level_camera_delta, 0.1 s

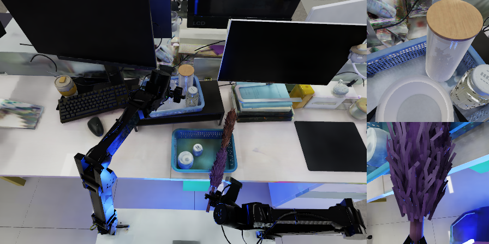R 127 873 202, -40 68 62, 76 62 -19, 3. L -47 688 574, 23 62 75, 96 -1 -30, 64. Camera 953, 2 85 52, 100 -2 0

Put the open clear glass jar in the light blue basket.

R497503497495500503535 L469505529501474502459
